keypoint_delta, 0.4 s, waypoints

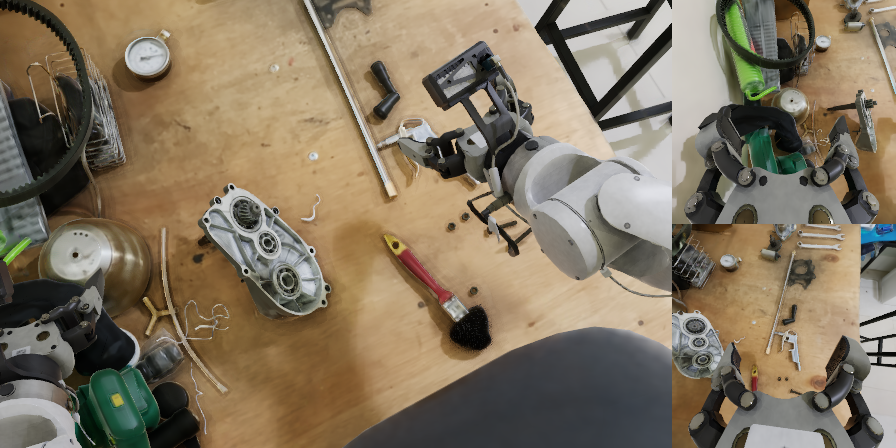R 121 822 350, -47 58 67, 82 0 58, 121. L -308 801 143, -24 57 79, 96 1 29, 121. Camera 1017, 0 97 26, 100 0 0

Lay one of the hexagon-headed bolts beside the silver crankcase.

R507502502503503506507501500
